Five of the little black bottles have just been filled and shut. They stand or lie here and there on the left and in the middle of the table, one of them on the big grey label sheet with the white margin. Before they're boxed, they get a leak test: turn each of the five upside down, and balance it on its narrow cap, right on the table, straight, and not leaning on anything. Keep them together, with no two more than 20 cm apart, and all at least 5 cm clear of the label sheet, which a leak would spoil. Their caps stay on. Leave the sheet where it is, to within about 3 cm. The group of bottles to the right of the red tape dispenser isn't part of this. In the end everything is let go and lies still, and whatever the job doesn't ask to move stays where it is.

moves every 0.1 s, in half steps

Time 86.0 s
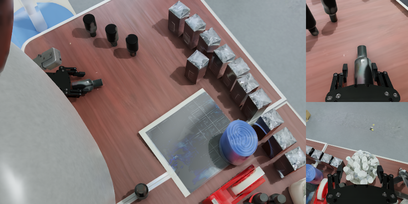C567 R593665270554556562575502434070e488661217 L450737364583552522525501403048e383629373

L492508482503504474500
L496506484503504479500e493540457
L497504485501504489460e491522472
L492506486498504499460
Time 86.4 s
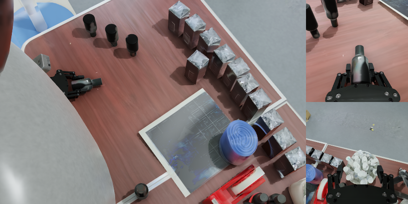C567 R593665270554556562575502434070e488661217 L449738364588541524526501403034e382636366

L498500487498506499465
L500500488498506499468
L500500488497504501468
L500500488497504501468
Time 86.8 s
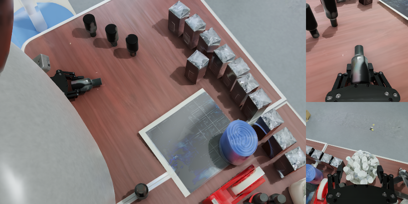C567 R593665270554556562575502434070e488661217 L449738363588541523525501403033e382635366

L501480491497506501490
L500460493498508503490
L500470500
L500488500
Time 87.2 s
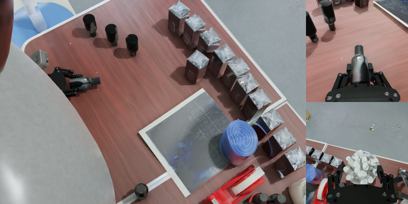C567 R593665270554556562575502434070e488661217 L449733362588543520521501402033e380631370

L501498498
hold
hold
L503478506499512511490
L505456515496522523490
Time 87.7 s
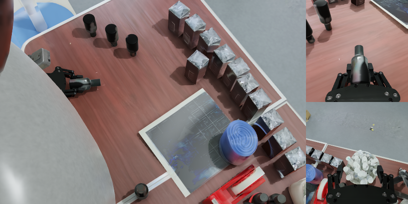C567 R593665270554556562575502434070e488661217 L449731362586549513515500401033e380625373

L508454534498526524490
L512466539498526524490
L512480539501526526490
L513482533503526523490
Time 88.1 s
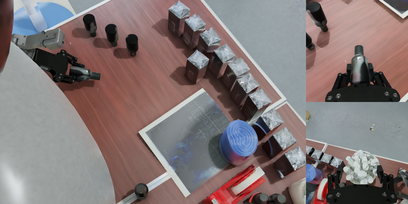C567 R593665270554556562575502434070e488661217 L450727367577564497497499400033e380609381

L514484529505526524490
L513488526505526524490
L516488525506526522490
L514490524508526523490
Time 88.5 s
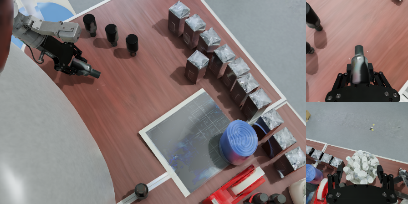C567 R593665270554556562575502434070e488661217 L450726371561578485477499403033e380601383

L515488522508526523490
L515488522510528522490
L517490523511528520490
L517492523511526520490
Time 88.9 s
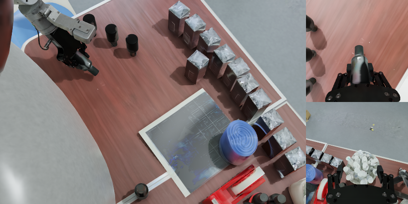C567 R593665270554556562575502434070e488661217 L451725376539590480456499410033e381599384

L517492519514526520490
L518492517514526520490
L518494517514526520490
L520494518515528518490
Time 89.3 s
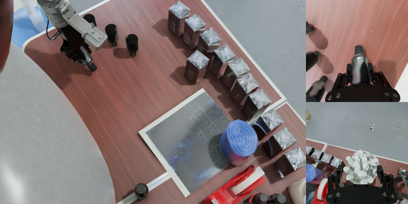C567 R593665270554556562575502434070e488661217 L451725380518597485438499421033e384603385

L519494515516528516490
L519494515516526516490
L517494514517526514490
L514496515519526515490
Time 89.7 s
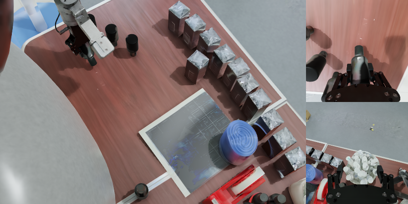C567 R593665270554556562575502434070e488661217 L453724384503600496424500435033e389608386

L511500513519528515490
L514500512520528514490
L512500511523526513490
L513502510521526512490
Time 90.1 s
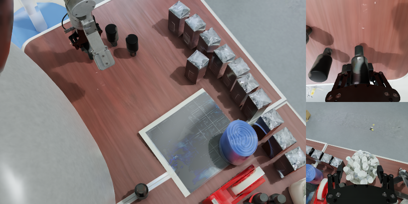C567 R593665270554556562575502434070e488661217 L454724388493599514412500452033e394613387

L509506508521528512490e522528499
L508508509522528510490e521528496
L504512498523526508490
L501514494523526508490
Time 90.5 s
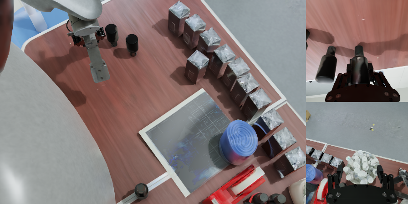C567 R593665270554556562575502434070e488661217 L455726391490594534404500471033e399618386

L501514489515520506490
L502514492510512503490
L501514498504506500490
L499514497
